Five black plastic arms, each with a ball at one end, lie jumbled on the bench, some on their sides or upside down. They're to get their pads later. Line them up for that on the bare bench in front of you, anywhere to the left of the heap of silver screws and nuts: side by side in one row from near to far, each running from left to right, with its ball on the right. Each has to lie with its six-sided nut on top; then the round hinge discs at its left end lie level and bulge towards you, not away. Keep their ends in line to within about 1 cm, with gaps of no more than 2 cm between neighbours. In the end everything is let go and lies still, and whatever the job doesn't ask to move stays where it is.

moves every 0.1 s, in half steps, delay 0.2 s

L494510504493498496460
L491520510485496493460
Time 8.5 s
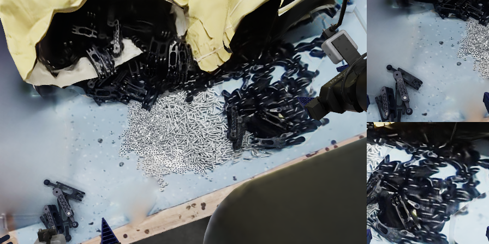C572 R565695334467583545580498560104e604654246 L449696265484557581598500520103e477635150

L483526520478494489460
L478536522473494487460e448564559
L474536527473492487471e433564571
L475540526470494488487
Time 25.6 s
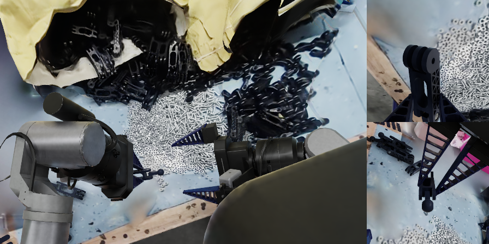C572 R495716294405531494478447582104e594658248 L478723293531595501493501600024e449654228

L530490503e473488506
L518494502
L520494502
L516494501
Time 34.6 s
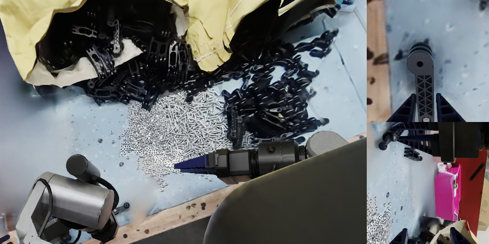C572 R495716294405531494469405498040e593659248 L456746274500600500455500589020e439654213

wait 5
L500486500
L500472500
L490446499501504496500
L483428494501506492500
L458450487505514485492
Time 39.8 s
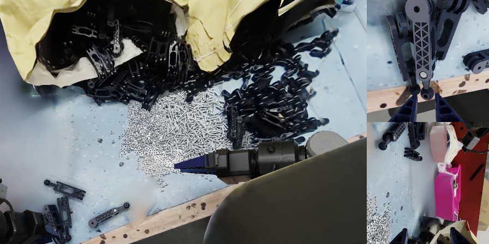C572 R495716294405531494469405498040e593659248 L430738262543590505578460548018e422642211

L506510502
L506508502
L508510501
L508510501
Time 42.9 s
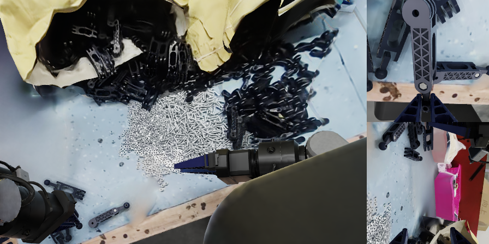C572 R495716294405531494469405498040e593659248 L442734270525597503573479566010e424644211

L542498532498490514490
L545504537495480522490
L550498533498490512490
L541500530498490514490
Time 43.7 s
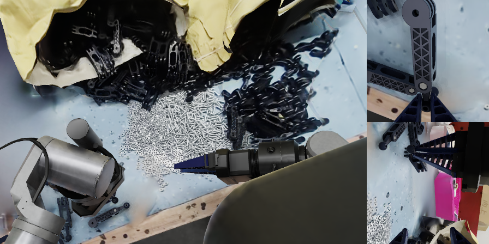C572 R495716294405531494469405498040e593659248 L460735283502600501560498580010e437650224

L499502496501404498490
L503500499501404498490
L503498499501404498490
L500498500501406498490
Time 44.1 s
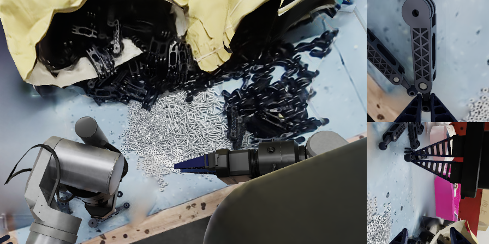C572 R495716294405531494469405498040e593659248 L461736284499600500503500600010e445655222

L501514498500448500490
L503526499500488500490e492496504
L501530498e483492507
L492522498
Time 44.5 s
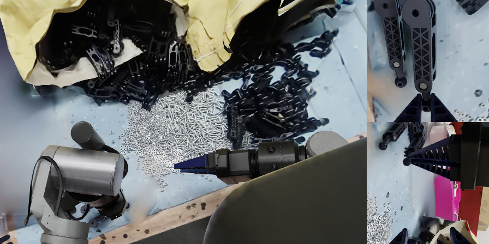C572 R495716294405531494469405498040e593659248 L462737285500600501454499589010e451658219

L496518499
L496514499
L500512500
L502512501
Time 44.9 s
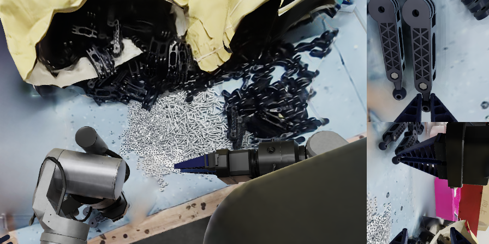C572 R495716294405531494469405498040e593659248 L461742284500600501454499589010e450657220

L500508500e485492508
L497506501e482492509
L493508502
L498506499
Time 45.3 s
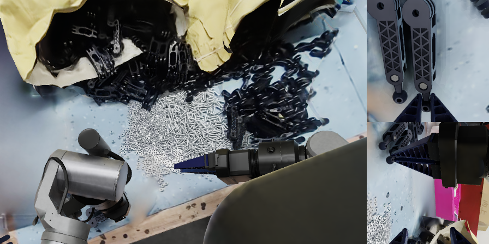C572 R495716294405531494469405498040e593659248 L462744284500600501454499589010e449657221

L498502499498500499514
L500500500500500500507
hold
hold
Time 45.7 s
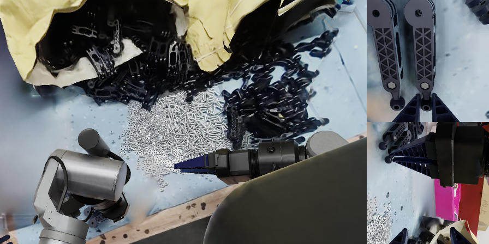C572 R495716294405531494469405498040e593659248 L461745284499600500454500589015e448656221

hold
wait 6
L500490500
L500478500
L489458503500506500500
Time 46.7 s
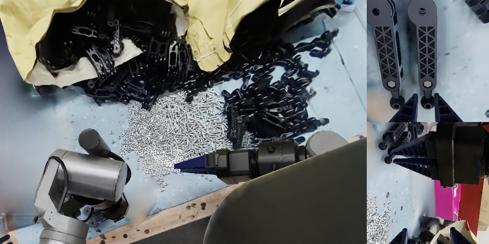C572 R495716294405531494469405498040e593659248 L461745284500600500454499589017e448656221

L482444503500510500500
L465460510500522500518
L453482514501532498518
L441496513499532502510
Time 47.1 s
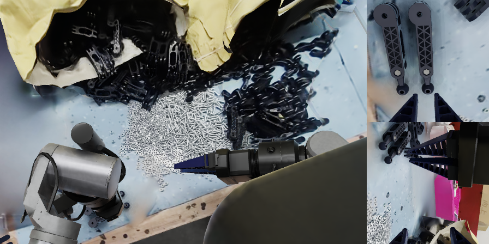C572 R495716294405531494469405498040e593659248 L459737284500600500461500592021e444655221

L442500511499532502500
L446502510500532500500
L443502509499532502500
L444500509499534502500
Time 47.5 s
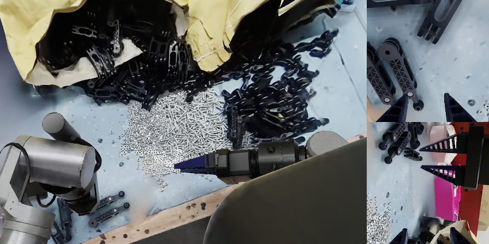C572 R495716294405531494469405498040e593659248 L449735287500600500485500599034e438651224

L444500509500534500500
L465500505500516500500
L469500505499514502500
L468500507500522500500
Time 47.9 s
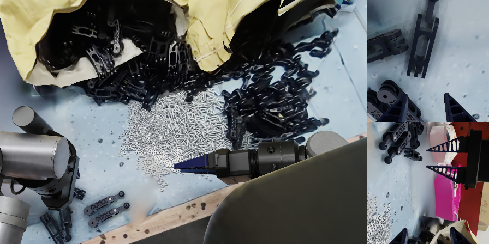C572 R495716294405531494469405498040e593659248 L439735288500600500509500600034e433647227

L463500505499518502500
L477500501499510502500
L482500503500508500500
L482500505500510500500
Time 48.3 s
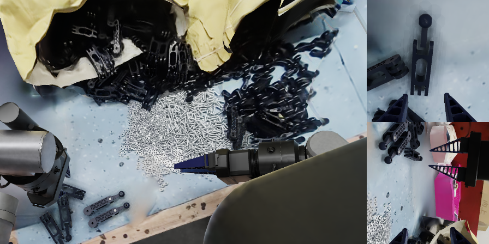C572 R495716294405531494469405498040e593659248 L433736289500600500522500598034e431644229

L480500504500510500500
L484500503500508500500
L483500501500506500500
L485498501500506500500
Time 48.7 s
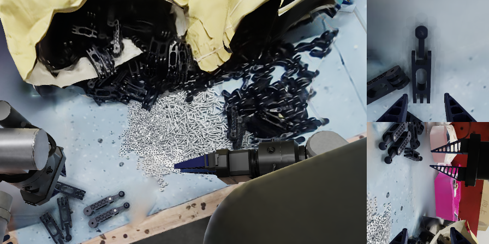C572 R495716294405531494469405498040e593659248 L430736290500600501529499596034e431643230

L485498501497506501500
L489500503500506500500
L493500502
L496500499
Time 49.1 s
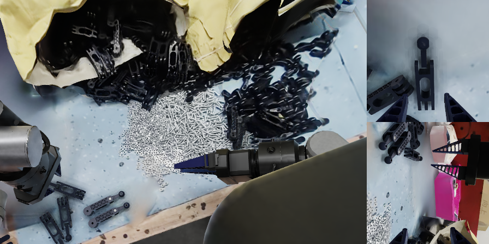C572 R495716294405531494469405498040e593659248 L428736291500600500534500594034e430642231

L496500499
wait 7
L498518499
L498532499500498500500
L503534497
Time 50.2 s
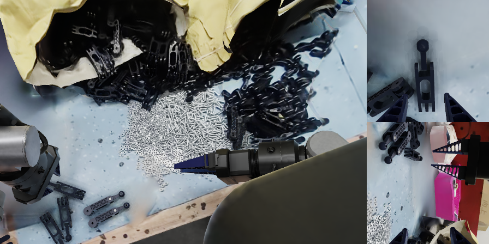C572 R495716294405531494469405498040e593659248 L427736291500600501535499594034e430642232

L503526499497498501500
L502522501
L504518501
L503514499500498500500
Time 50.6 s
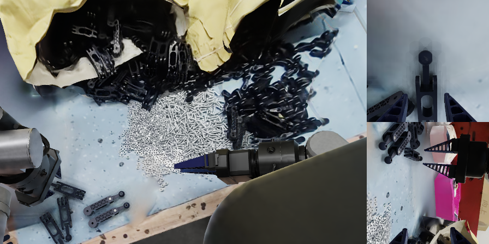C572 R495716294405531494469405498040e593659248 L426742290500600500533500594034e433643234

L502512501
L502510501
L504510501
L504510501
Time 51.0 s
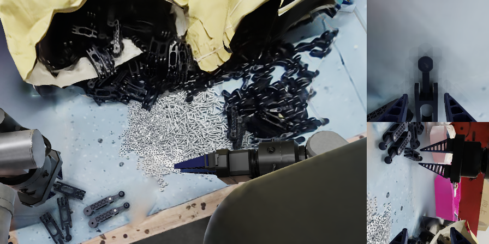C572 R495716294405531494469405498040e593659248 L426745290500600500532500595034e435643235

L504508501
L504504501
L504502501
L504502501
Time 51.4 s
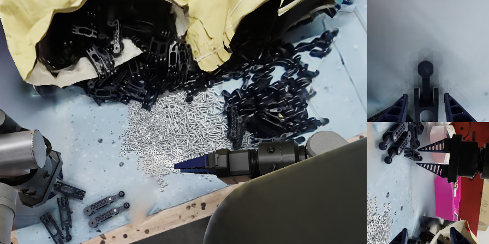C572 R495716294405531494469405498040e593659248 L426747290500600500532500595034e436643236

L504502501
hold
hold
hold
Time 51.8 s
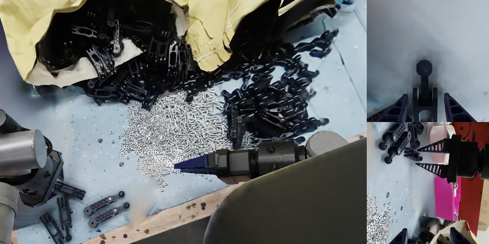C572 R495716294405531494469405498040e593659248 L426747290500600500532500595034e436643237

L502500501500500500475
L500500500500500500475
L500500500500500500486
L500500500500500500490
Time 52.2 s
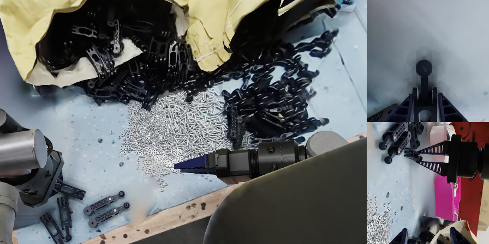C572 R495716294405531494469405498040e593659248 L426747290500600500532500595022e436643237

L500500500500500500490
L500500500500500500490
L500488500
L500478500
L511458499501498498490
L523442499499494496490
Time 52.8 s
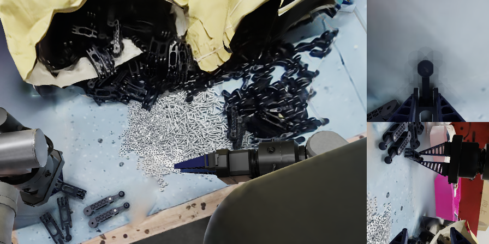C572 R495716294405531494469405498040e593659248 L427745291500600500532500595020e435643236

L544452506501490490490
L561468507502486486490
L565478502500484487490
L568480503500484487490
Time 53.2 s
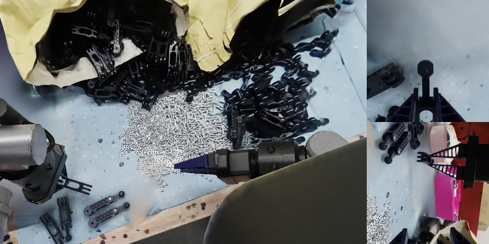C572 R495716294405531494469405498040e593659248 L434736291505600500526499597020e432644232

L570478504500484485490
L566480502500486485490
L568480503499486485490
L571478502499484485490
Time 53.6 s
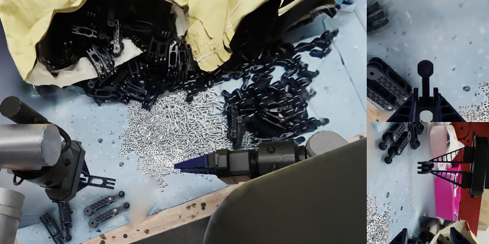C572 R495716294405531494469405498040e593659248 L449731292515599501512497599020e434646229

L566478502498484487490
L566480502496486486490
L570478504496486486490
L565478502498486487490
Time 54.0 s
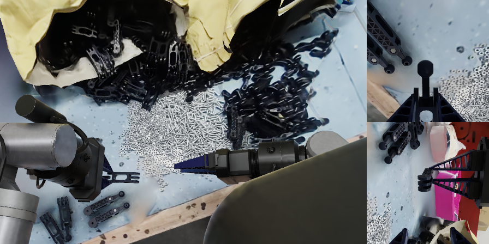C572 R495716294405531494469405498040e593659248 L461728292524597501502498600020e437649228

L537488501501492492490
L529490501
L533488502
L535488501
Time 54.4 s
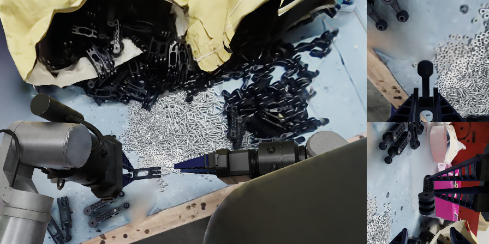C572 R495716294405531494469405498040e593659248 L472724293530595502494500600020e440651228

L527492500
L523492501
L519494500
L515494500
